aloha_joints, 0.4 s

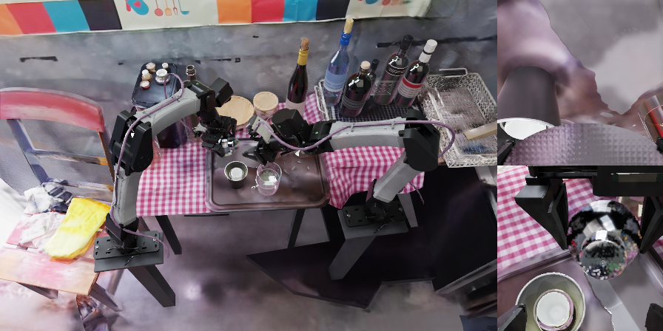R joints 62 83 55 -6 0 1, 201 -16 197, 39 74 -56, 88 -47 -1, 63. L joints -46 117 104 -68 18 -103, 261 56 136, -12 -31 -94, 83 -55 8, 74. Camera -446 76 1081, 54 -7 -84, -13 -99 0
[-0.805, 2.050, 1.819, -1.191, 0.307, -1.800, 0.83, 1.088, 1.448, 0.963, -0.103, -0.004, 0.011, 0.70]

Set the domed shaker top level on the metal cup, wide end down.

[-0.787, 1.979, 1.760, -1.234, 0.399, -1.904, 0.37, 1.093, 1.459, 0.978, -0.061, -0.003, 0.000, 0.69]
